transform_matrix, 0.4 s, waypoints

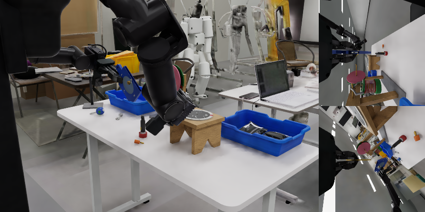R 362 -189 260, 52 85 12, -69 33 65, 4. L 365 89 235, 1 -95 -31, 100 1 0, 12. Camera -436 -1059 540, 64 71 -30, 75 -67 -1
right matrix: -0.510 -0.686 0.519 0.362 0.422 0.326 0.846 -0.189 -0.749 0.651 0.124 0.260; gripper: 0.004
left matrix: -0.004 1.000 0.010 0.365 0.306 0.011 -0.952 0.089 -0.952 -0.001 -0.306 0.235; gripper: 0.012

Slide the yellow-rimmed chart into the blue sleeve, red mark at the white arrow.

right matrix: -0.350 -0.898 0.266 0.366 0.086 0.252 0.964 -0.160 -0.933 0.360 -0.011 0.301; gripper: 0.000
left matrix: -0.006 1.000 0.010 0.365 0.307 0.011 -0.952 0.089 -0.952 -0.003 -0.307 0.235; gripper: 0.000
